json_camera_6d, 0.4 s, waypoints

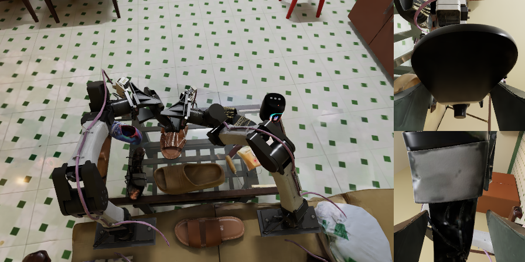R -122 -47 840, -96 -20 -19, -26 48 83, 72. L -149 -86 847, 86 -29 41, 23 -50 -84, 71. Camera 964, -1 -50 -87
{"right": {"position": [-0.122, -0.047, 0.840], "rotation": [0.079, -0.851, 0.518, -0.263, 0.484, 0.835], "gripper": 0.072}, "left": {"position": [-0.149, -0.086, 0.847], "rotation": [-0.452, -0.814, 0.365, 0.227, -0.500, -0.835], "gripper": 0.071}}

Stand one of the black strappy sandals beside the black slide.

{"right": {"position": [-0.121, -0.054, 0.838], "rotation": [0.096, -0.858, 0.505, -0.270, 0.466, 0.843], "gripper": 0.002}, "left": {"position": [-0.149, -0.086, 0.847], "rotation": [-0.448, -0.817, 0.363, 0.230, -0.498, -0.836], "gripper": 0.031}}
